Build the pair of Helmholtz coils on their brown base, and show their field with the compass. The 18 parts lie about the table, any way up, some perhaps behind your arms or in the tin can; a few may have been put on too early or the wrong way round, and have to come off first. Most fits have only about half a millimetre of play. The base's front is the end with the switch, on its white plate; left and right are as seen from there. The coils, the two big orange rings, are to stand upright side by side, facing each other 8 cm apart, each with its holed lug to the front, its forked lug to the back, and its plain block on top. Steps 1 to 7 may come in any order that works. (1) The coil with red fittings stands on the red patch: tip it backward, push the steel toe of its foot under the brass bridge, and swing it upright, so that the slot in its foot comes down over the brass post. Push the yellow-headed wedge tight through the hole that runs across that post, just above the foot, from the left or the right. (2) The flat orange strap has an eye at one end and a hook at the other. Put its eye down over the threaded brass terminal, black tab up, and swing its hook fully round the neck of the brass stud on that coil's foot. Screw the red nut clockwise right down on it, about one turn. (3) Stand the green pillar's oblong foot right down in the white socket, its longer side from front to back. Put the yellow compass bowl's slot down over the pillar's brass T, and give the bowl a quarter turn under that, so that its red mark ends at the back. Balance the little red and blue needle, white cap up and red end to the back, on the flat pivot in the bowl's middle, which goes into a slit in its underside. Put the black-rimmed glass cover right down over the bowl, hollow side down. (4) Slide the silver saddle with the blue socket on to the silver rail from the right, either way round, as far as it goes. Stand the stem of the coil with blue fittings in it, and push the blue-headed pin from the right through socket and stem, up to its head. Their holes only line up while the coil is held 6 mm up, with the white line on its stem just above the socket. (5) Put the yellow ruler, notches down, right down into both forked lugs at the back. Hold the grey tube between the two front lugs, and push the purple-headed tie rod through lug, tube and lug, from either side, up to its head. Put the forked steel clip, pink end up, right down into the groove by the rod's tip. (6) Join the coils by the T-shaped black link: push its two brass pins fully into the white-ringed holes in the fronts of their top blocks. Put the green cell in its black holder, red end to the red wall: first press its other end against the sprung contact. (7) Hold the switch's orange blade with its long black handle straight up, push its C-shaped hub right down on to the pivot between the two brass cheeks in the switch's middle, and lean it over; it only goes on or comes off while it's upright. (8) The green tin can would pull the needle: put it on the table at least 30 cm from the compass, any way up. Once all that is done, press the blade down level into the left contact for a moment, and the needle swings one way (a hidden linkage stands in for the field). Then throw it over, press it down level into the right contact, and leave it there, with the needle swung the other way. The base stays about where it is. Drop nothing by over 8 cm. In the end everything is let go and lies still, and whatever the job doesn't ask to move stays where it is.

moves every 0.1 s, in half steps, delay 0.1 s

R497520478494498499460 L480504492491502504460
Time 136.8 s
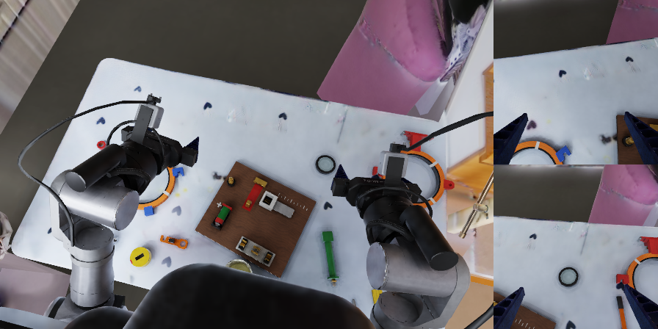C569 R567667315505557582600502493104e554664208 L462669338530558576593500463103e426664238

R493540454487496499460 L460510487480502509460
R495536460490498500460e534496453 L463504492486500510460e440480541
R493536461490498500468e545492448 L475510490485502508471e437476536
R490544451487496499480 L477522481478504511484
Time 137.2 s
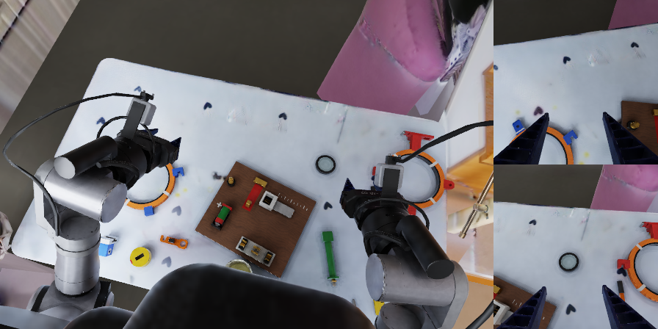C569 R566674307504562578600502494046e557663201 L456671335528568567592501461047e419662244

R489550445485496499492 L473522482476502512495
R491548445487496499500e529484442 L487524480478502511500e466476537
R491548445487496499500e537480440 L496532476478502511500e463474535
R490550443485494499500 L504536472476504512500
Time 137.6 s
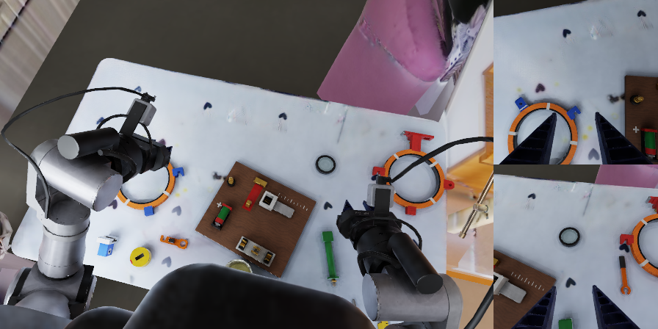C569 R565684296502570572600500497039e561661191 L453677331523581554591502459043e413658251

R489550445486496501500 L518542471476504510500
R491550445485496499500 L532548470478504509500e495484532
R491550445485496499500e510482456 L535552467478504511500e493482532
R491546445485496499500e513480458 L535552467480504513500
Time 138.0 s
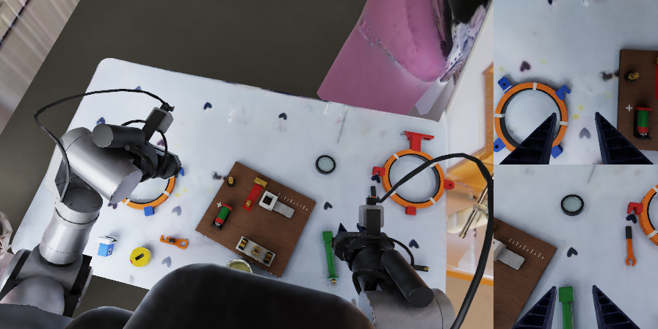C569 R563694285500576565600500499039e562658181 L458686324518590540590501457043e412655257

R491548445485496499500 L544550467480504511500
R491548447485496499500 L548550468480504509500e518490533
R496532464492498500500 L528532481489502505500e495482530
R496532464492498500500 L524532482489502507500
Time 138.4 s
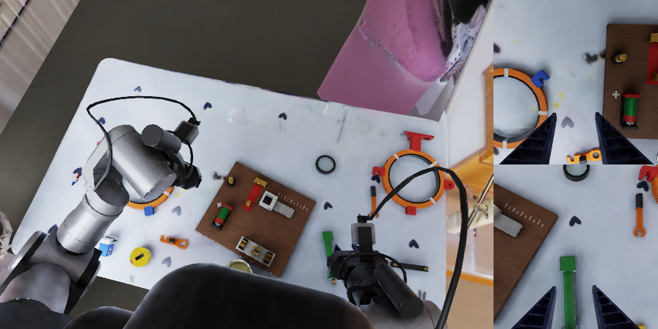C569 R561703276499582558600500502039e563655174 L466695319513595528589501455043e416654263

R493540454487498499500 L537542475483502508500
R491550445485498499500 L548550468480502509500e532490531
R494532465492498500500 L526532479487502507500e507482531
R496528466492498500500 L524530478490504509500
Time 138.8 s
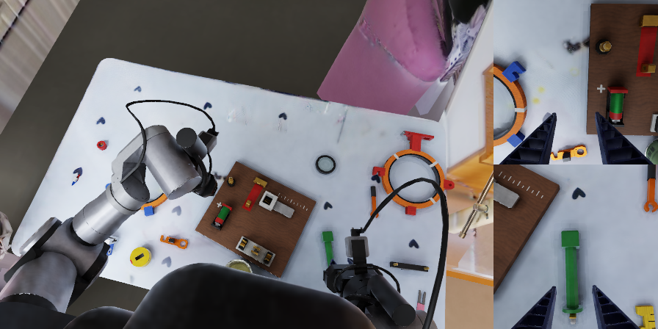C569 R560710267498586552600500503039e561653170 L473702313509598518589500454043e420652268

R496528466492496500500 L534536469485502508500
R495532462490498500500 L539538464483502508500e531490526
R495526472492498500500 L527528475487500507500e515482529
R496514484 L518516479491502506500
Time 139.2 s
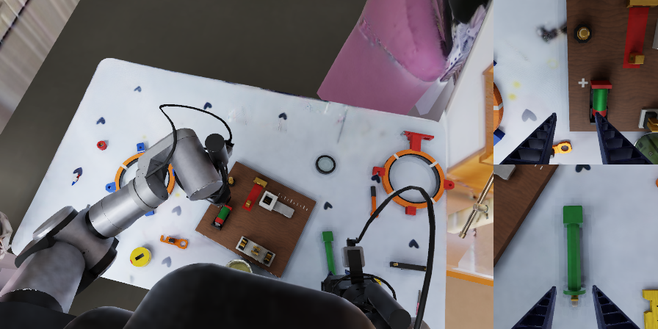C569 R559715261497588547600500505039e561651167 L480709307504600508588500453043e425651271

R499504494 L513510476493502504500
L513508476495500503500
L510506481495500503500e497480523
L509506486e493472530
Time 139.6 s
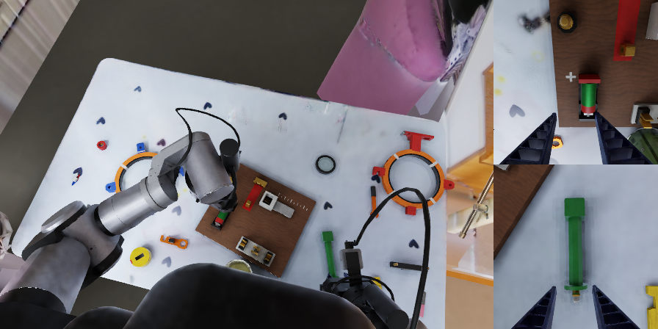C569 R559716261497589546600500505039e561651166 L483711302502600502588499452043e427649274

L503504495499502502500
L506504490
L506504490497500503500
L505504488e497476523
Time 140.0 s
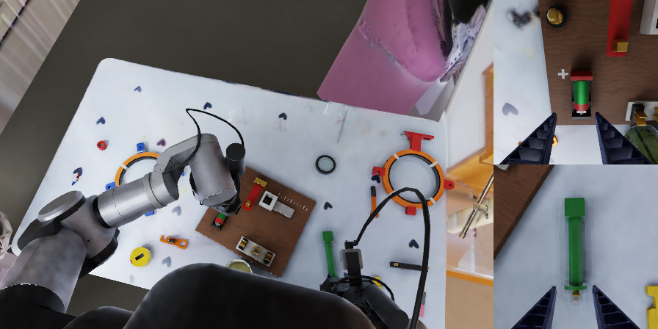C569 R559716261497589546600500505039e561651166 L484711301501600501587500451043e426646277

L506502490e493470530
hold
hold
hold
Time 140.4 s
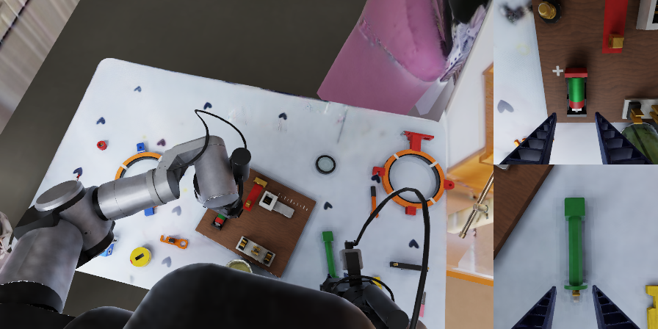C569 R559716260497589546600500505039e561651167 L485711300500600501588500452043e426643280

hold
R502522508 L500524500
R501540512 L500542500
R499536513 L495538497
R498528511 L498530499498500500500e502492508
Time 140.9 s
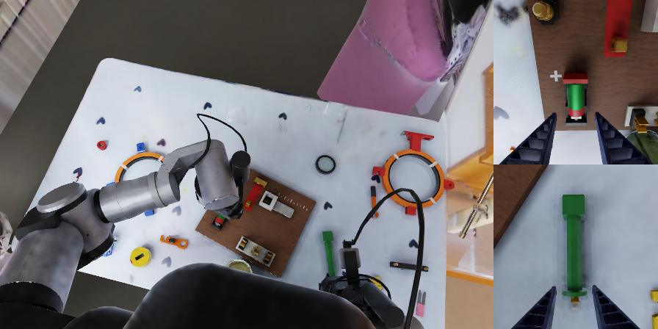C569 R559721262497589546600500506039e560652168 L485717300500600501588500452043e426644279

R501524512 L500528500e502490510
R500522510 L495526503
R500518510 L498520500
R499510506 L498512500
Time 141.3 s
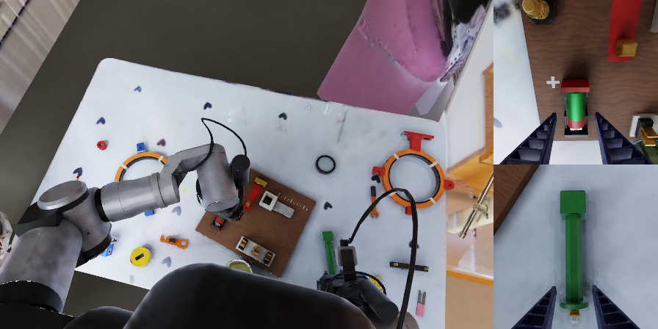C569 R559726263497589546600500506039e560653169 L485722300501600500588500452043e426643280

R499508506 L498510500
R498510509 L498512500
R498512509 L500514498e503494505
R498510509 L500514498e504494507
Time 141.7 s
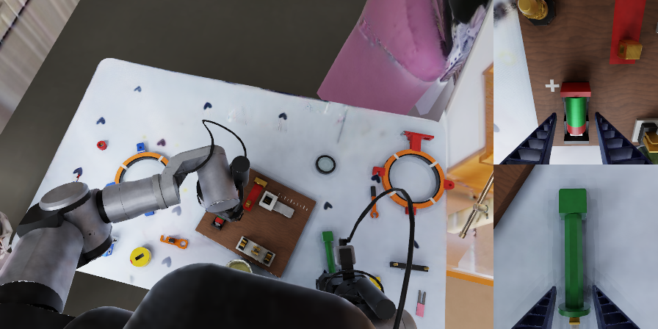C569 R559728264497589546600500506039e560654170 L485724299501600500588499452043e427644280

R500510508 L497514503
R499508506 L496512501
R499504504500502500462 L498506500499500502460
R499500504500502500462e511498502 L500502500499500502460
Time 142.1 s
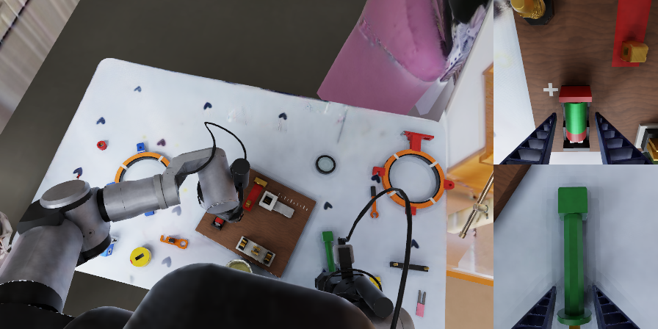C569 R559729264498589546600500505024e560654171 L485726300500600500588500452029e427643280

R499500504502502500476e513498501 L500500500500500500472
R501500504502500500484 L500500500500500500479
R499500502500500502484 L500500500500500500479
R500500500500500500484 L500500500500500500479
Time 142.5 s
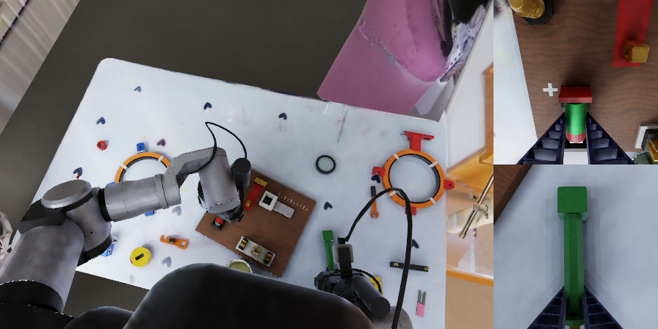C569 R559729265498589546600500505018e561654171 L485726300500600500588500452021e427643280

hold
hold
hold
hold
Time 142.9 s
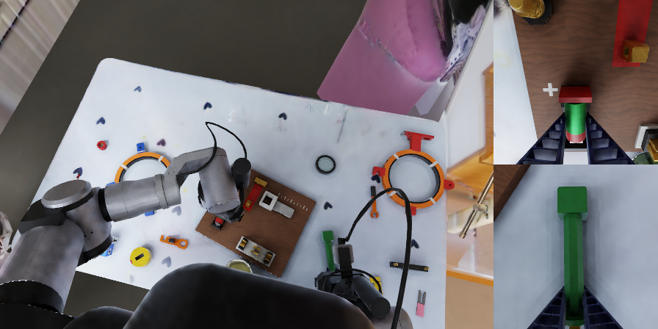C569 R559729265498589546600500505018e561654171 L485726300500600500588500452021e427643280

hold
L500500498502500500490
L497498497503502497490
L498498499507502496490
L498498499509500496490
L500498498511500495490
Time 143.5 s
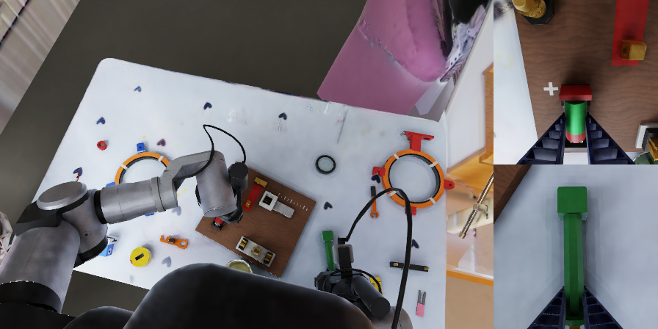C569 R559729265498589546600500505018e561654171 L485725300503600505588500452021e424644279

L500496498511500493490
L500496498511500493490
L500496498511500493490
L500496498511502493490
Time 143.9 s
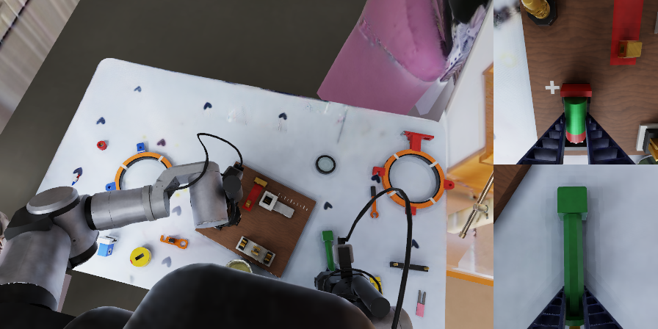C569 R559729265498589546600500505018e561654171 L485724300507599513588500452021e420644277

L500496498511500493490
L500494498513500493490
L500494498513500493490
L501494498513500493490
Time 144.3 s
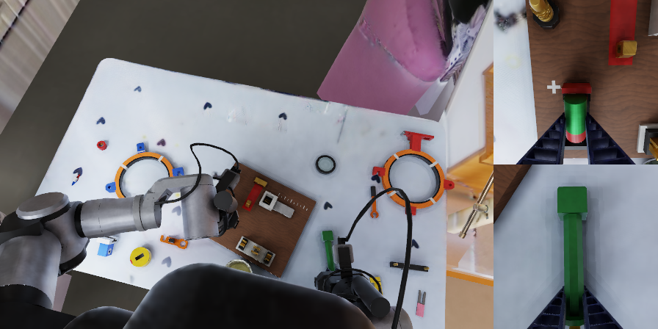C569 R559729265498589546600500505018e561654171 L485723300512597521588500452021e415645274

L501494498513502493490
L502492500511502493490
L502490500509500496490
L502492500
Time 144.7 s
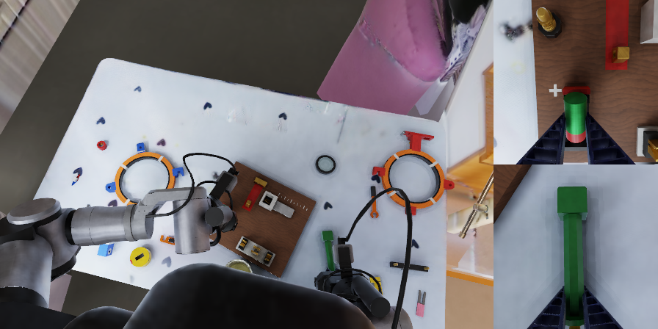C569 R559729265498589546600500505018e561654171 L485721301516594530588500452021e412645273

L502490501
L501492504
L503494503
hold
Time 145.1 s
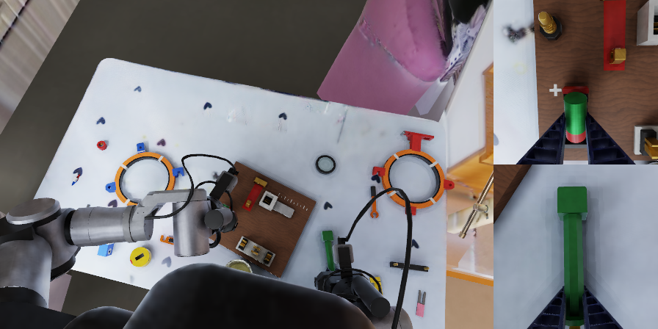C569 R559729265498589546600500505018e561654171 L485720301516594530588500452021e412645273

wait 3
L500484500
L500470500
L501478504
L500492502
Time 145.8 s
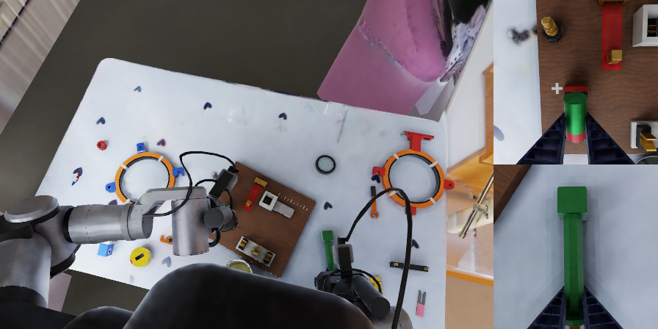C569 R559729265498589546600500505018e561654171 L486716301516594530587500451021e412644274

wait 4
Le500500500
L500500500498496499490e500500500
L502500500497490497490e500500498
L502498501499486496490e500502498
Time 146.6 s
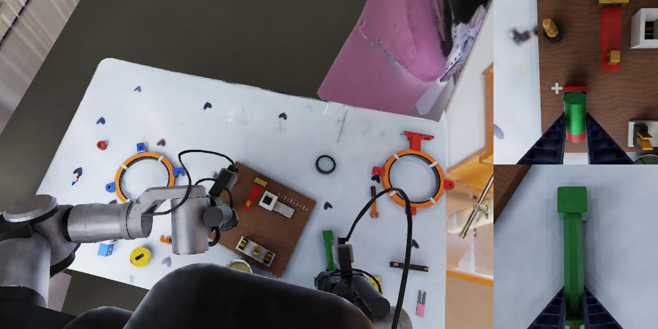C569 R559729265498589546600500505018e561654171 L486716301516594529589499455021e412644274

L502498500499484494490e501504496
L504496499498480492490e501504496
L506496501496474491490e501504496
L506494501496472491490e503506495
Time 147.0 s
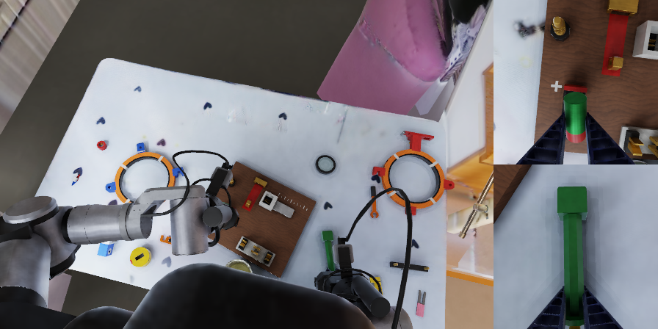C569 R559729265498589546600500505018e561654171 L486715301517594530595493469021e412645273

L506494499496468491490e503506493
L506494499495464489490e503506493
L508494498495462487490e501506494
L506492499495460487490e500508492
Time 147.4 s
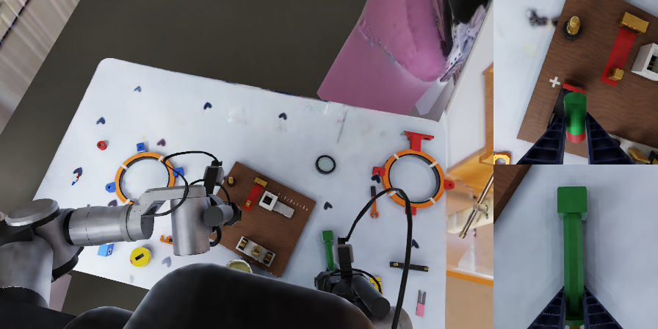C569 R559729265498589546600500505018e561654171 L487714300516594531599485495021e412646272

L506492501494458485490e502508491
L506490501494456485490e502508491
L506490501494454485490e504508491
L508490500492452483490e504510491
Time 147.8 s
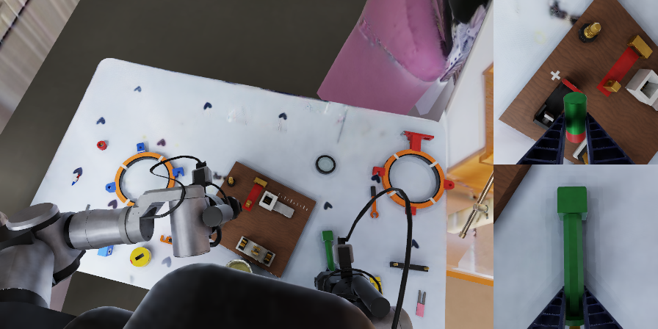C569 R559729265498589546600500505018e561654171 L488712300516593532593475528022e412647270

L506492501492450483490e502508489
L504490499492448483490e502508489
L504490499491448481490e502508489
L504490501491448481490e501508487
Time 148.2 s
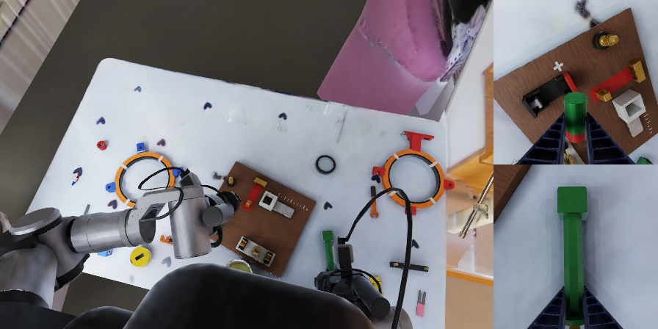C569 R559729265498589546600500505018e561654171 L489710300515594532571467563022e413649268

L502490501491446481490e504510489
L502490501491446481490e504510489
L500490502491446481490e504508489
L500490502491446481490e504508491
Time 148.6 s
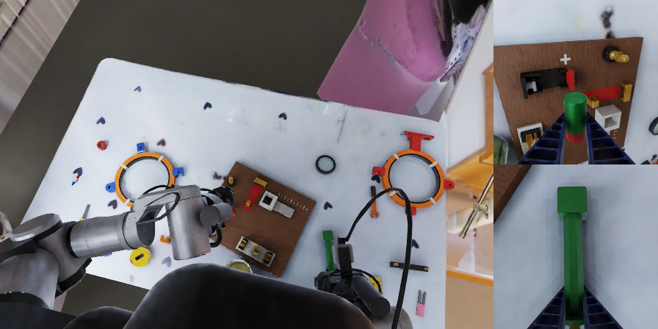C569 R559729265498589546600500505018e561654171 L489708301515594532535465587022e413651266

L500490502490446482490e506508490
L500490502490446482490e506510490
L500490502491448481490e504508489
L499492502492450483490e504508489
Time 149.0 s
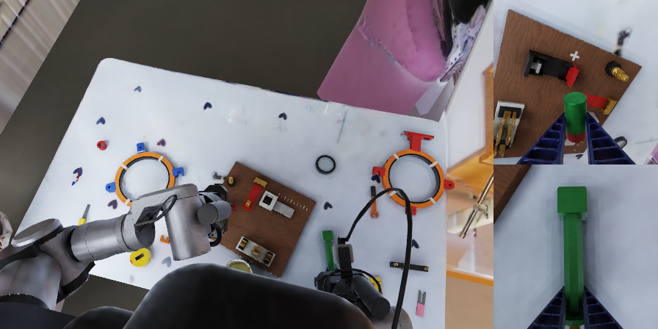C569 R559729265498589546600500505018e561654171 L489706301515594531494470595022e414652264

L497492503490450484490e504508491
L497492503492450483490e504508491
L496492501492454483490e502506489
L498492499492456485490e504506491
